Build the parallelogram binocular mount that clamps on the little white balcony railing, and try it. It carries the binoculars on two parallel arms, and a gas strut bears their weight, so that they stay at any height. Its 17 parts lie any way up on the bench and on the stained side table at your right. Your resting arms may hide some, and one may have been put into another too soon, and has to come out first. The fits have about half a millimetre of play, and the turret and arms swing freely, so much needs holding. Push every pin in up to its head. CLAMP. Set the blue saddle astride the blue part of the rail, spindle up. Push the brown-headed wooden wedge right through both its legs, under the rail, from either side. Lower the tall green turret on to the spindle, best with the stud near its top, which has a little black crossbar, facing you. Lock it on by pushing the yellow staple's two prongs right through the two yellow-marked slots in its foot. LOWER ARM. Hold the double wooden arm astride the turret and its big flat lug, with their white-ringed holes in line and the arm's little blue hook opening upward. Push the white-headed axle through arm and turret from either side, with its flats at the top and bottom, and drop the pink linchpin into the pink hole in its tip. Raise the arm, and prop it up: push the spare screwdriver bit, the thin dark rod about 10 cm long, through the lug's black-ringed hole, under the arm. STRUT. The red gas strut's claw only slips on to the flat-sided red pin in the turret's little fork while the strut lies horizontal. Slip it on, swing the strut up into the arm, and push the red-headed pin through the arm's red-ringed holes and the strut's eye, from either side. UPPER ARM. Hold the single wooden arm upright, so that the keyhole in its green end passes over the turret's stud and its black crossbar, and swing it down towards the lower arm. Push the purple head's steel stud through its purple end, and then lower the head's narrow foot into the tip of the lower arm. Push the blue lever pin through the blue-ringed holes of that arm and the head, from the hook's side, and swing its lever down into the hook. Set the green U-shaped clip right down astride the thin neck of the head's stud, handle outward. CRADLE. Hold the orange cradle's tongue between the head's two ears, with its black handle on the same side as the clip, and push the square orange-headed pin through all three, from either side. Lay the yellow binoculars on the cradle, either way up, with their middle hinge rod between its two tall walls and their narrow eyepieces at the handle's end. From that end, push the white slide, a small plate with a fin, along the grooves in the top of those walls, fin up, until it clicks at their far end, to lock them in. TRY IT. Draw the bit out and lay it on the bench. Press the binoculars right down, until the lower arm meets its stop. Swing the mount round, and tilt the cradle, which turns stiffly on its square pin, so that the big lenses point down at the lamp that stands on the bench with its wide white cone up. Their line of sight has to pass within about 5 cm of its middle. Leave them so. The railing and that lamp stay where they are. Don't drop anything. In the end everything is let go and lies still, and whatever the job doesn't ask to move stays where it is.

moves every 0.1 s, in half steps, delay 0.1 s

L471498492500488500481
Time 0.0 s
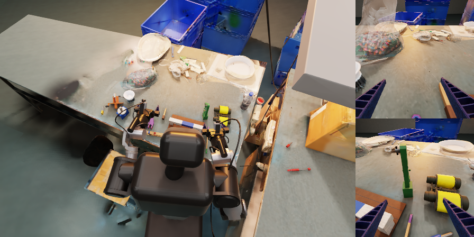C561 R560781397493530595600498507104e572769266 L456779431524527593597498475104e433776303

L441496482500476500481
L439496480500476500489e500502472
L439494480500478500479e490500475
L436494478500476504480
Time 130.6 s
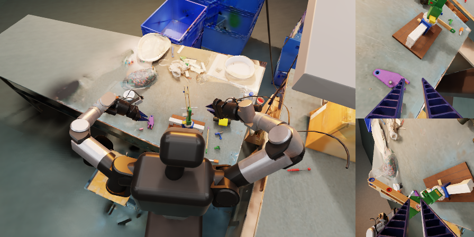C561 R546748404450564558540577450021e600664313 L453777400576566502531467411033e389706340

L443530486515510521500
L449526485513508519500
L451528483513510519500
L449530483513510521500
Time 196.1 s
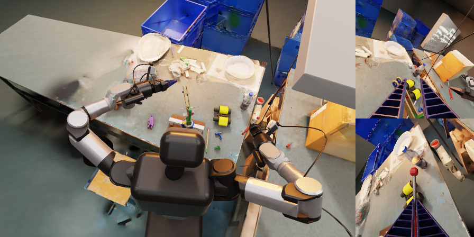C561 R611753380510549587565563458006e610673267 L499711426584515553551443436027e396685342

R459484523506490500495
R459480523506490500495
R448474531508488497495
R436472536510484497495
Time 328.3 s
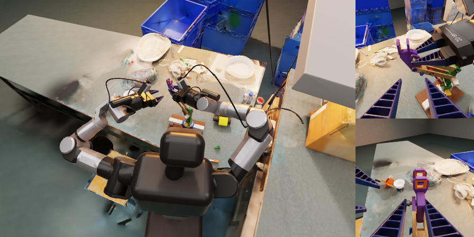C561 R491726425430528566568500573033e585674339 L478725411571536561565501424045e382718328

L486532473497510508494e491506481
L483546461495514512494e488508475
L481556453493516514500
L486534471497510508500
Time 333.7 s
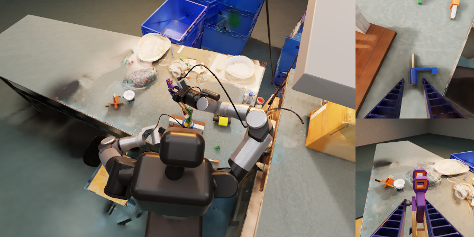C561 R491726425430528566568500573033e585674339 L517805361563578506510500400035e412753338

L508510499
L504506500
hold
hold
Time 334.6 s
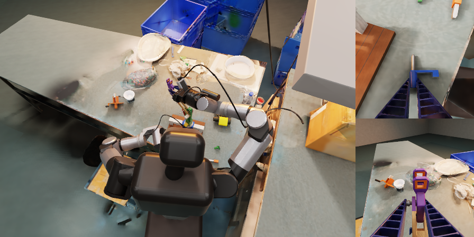C561 R491726425430528566568500573033e585674339 L518807361563578506510500400014e413754338

L500500500500500500488
L500500500500500500488
L500478500
L500456500
L502440504
L500440504
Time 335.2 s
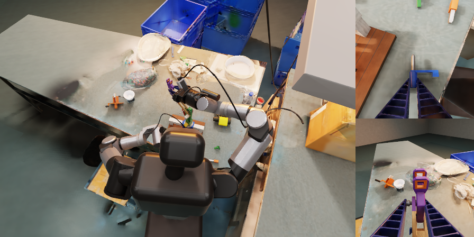C561 R491726425430528566568500573033e585674339 L518802361563578506510500400014e413752340

L500464502
L500486502
hold
hold
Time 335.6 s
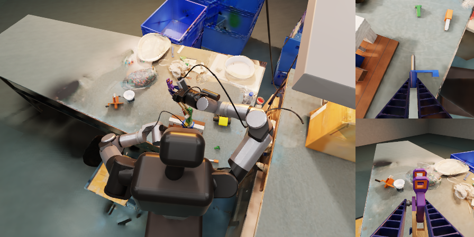C561 R491726425430528566568500573033e585674339 L518796361563578506510500400014e412750342

L476458506498490498490
L452418509498478494490
L445400514499474492490
L444402508498474494490
L445400512500472494490
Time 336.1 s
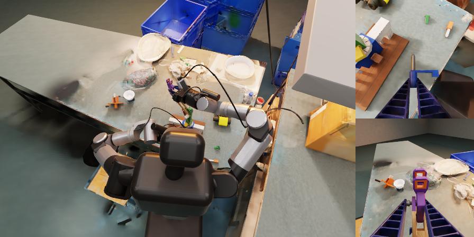C561 R491726425430528566568500573033e585674339 L508780363564576514526496403014e405744341

L447400512500474494490
L448408527500474494490
L449416547500474494490e474462500
L460440559500480496490e488476501
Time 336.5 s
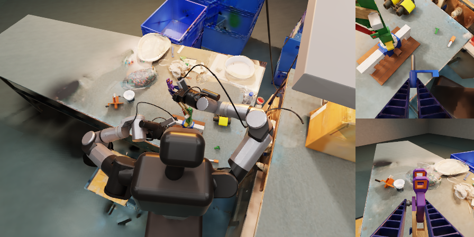C561 R491726425430528566568500573033e585674339 L497761367563574525544492410014e397735340

L470460566500482496490
L474468566498484498490
L483480541500490498490
L483478543500490498490
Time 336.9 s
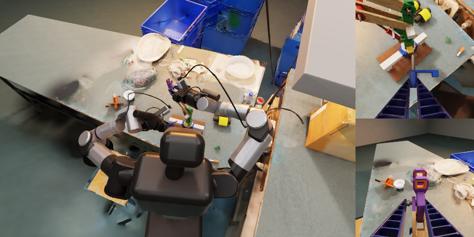C561 R491726425430528566568500573033e585674339 L491753378561573531554490416014e395730341

L477474554498488498490
L472466566500484498490
L483478541500490498490
L485480539500490498490
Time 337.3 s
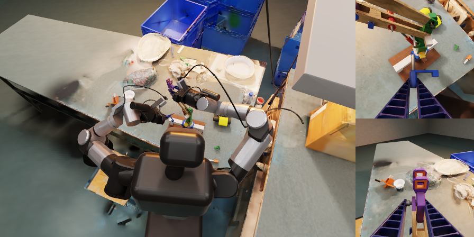C561 R491726425430528566568500573033e585674339 L487749388559572536561489421014e395728342

L477474554498488498490
L472468564498484496490
L483478541500490498490
L486482537500492498490
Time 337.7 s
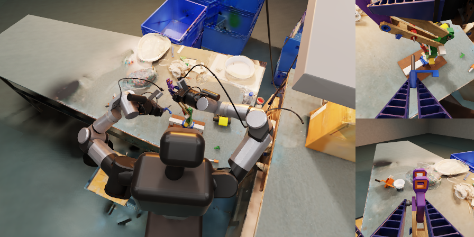C561 R491726425430528566568500573033e585674339 L483744398558571540567487427014e396725344

L487480541500490498490
L487480541498490498490
L492484533498494498490
L494488526500496498490
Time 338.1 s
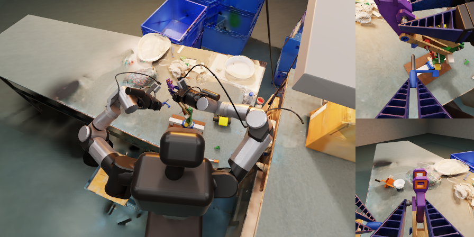C561 R491726425430528566568500573033e585674339 L480740406556571543571485431014e398723346

L495494514
L503496512
L509496513
L511498513500498500490
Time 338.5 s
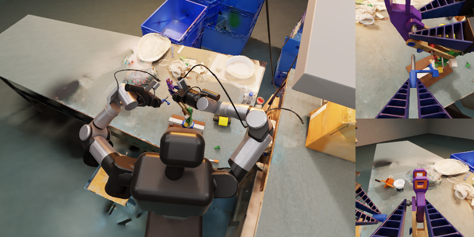C561 R491726425430528566568500573033e585674339 L480739409556571543572485432014e399722347

L511498511
L511498511
L509498511
L504498506
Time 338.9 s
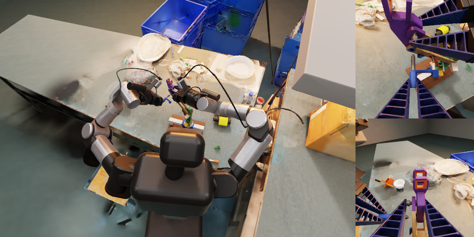C561 R491726425430528566568500573033e585674339 L482739412555571544573485433014e401722349

hold
hold
hold
R502502500 L500502506
L503504510
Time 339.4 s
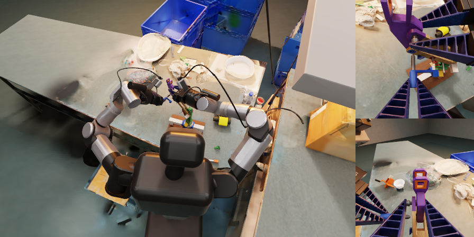C561 R491726425430528566568500573033e585674339 L482739412555571544573485433014e402722350

L502502506
hold
L504498504
L507498508
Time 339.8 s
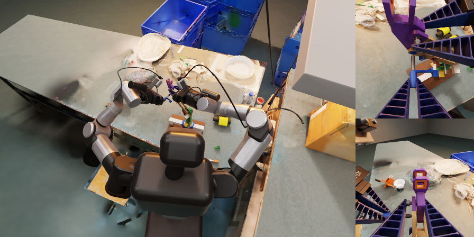C561 R490727425430528566568500573033e585674339 L483740413555571544573485433014e402722350

L509500507
L509500507
L506498506
L502498504
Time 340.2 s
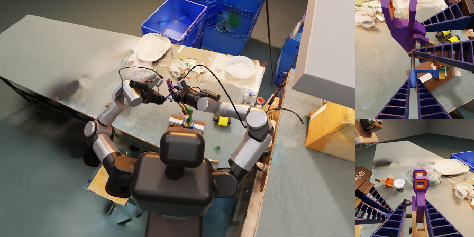C561 R491727425430528566568500573033e585675339 L484740415555571544573485433014e404722351

hold
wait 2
L504498504
L509500507
L511500509500502498490
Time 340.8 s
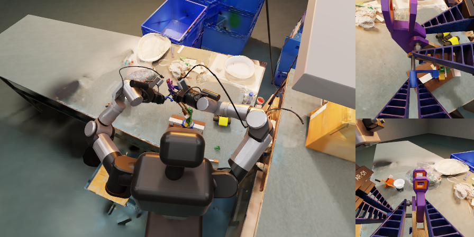C561 R491727425430528566568500573033e585675339 L484740415555571544573485433014e404722352

L511500509
L504500506
hold
hold
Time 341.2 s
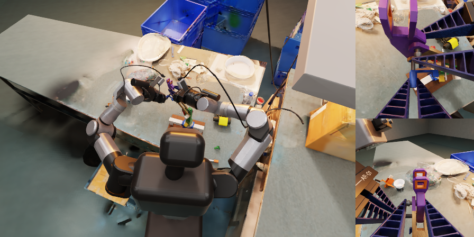C561 R491727425430528566568500573033e585675339 L486740417556571543572484432014e406722353

hold
L504498504
L509498507
L511500509
L511500511
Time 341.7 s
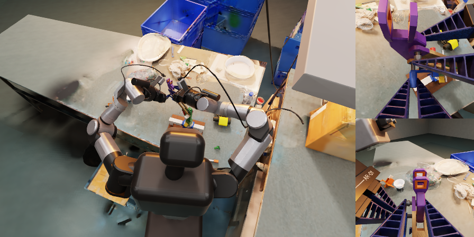C561 R491727425430528566568500573033e585675339 L487740418556571543572484432014e407722353

L506498506
hold
hold
hold
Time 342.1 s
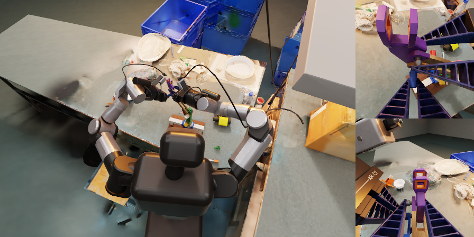C561 R491727425430528566568500573033e585675339 L488740419556571543572484432014e408722354

L504500504
L506500506502500502490
L507500508
L507498508
L504498506
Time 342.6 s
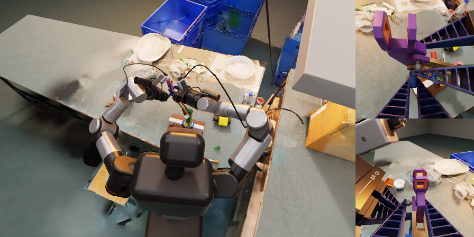C561 R491727425430528566568500573033e585675339 L489740420556571544572485432014e409721355

hold
hold
hold
R498502500500498500514
R498502500500498500512
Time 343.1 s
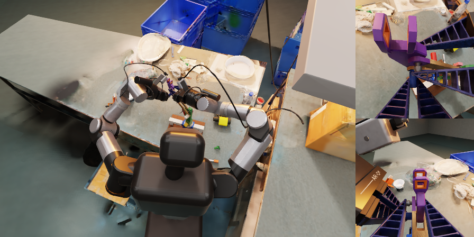C561 R491727425430528566568499573033e585675339 L489740420556571544572485432014e409721355

R500500500500500500509
hold
hold
hold
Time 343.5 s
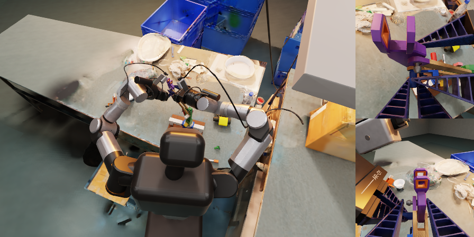C561 R491727425430528565568499573043e586675338 L489740420556571544572485432014e410721355

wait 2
R519492483
R538484463
R549480459502500502500
R549484457504500506500
R553486458507500510500 L500500500511500511490
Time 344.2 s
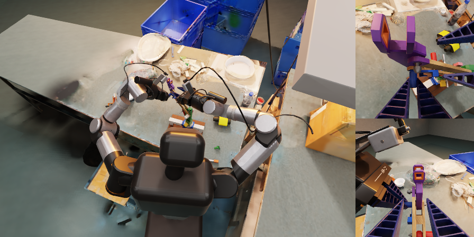C561 R499723419430526566568499573043e593674332 L489740420556571544572485432014e410721355

R554486460507500510500 L500500500517502521490
R534492476504500506500 L500500498513502515490
R525494476504498506500 L500500498511502511490
R528494476504498506500 L498502498511500513490
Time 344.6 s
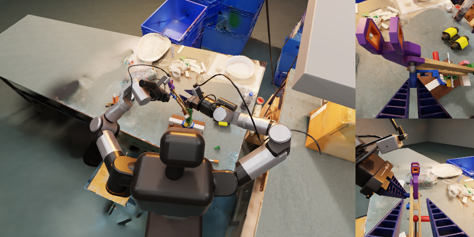C561 R508721412428519567568499573043e604679323 L489739421549571550572499431014e410720356

R533494480502502506500 L498502498511500513490
R523494482502500506500 L498502498511500511490
R509498489 L498502498515500517490
R504502496 L498500498520500523490
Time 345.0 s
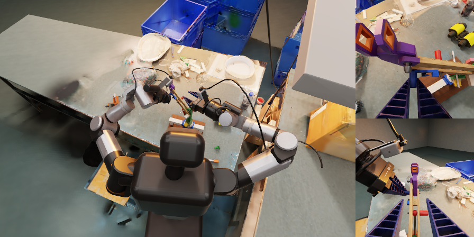C561 R513719409428515567568499573043e610684317 L489740421542571556572512431014e411719356

L500500498522502525490
L500500498524502525490
L498502494520496523490
L493502488517492519490
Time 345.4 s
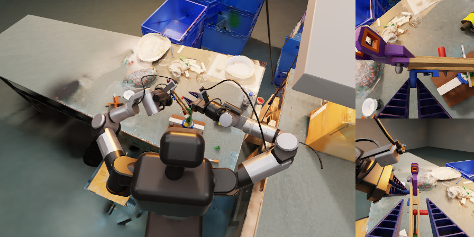C561 R513719408428514567568499573043e610685317 L489740421531567567568534435014e413717358

L493500484509490511490
L493500484502490504490
L493500486500490500490e500476502
L491502487500490502490e498468502
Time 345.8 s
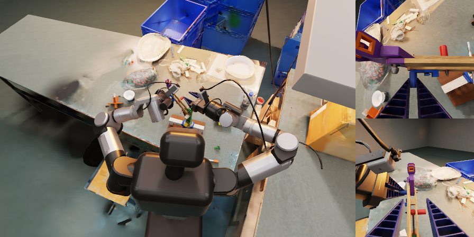C561 R513719408428515567568500573043e610685317 L488739418521565573570542442014e416715359

L491500487500490502490
L495502492
L498502496
hold
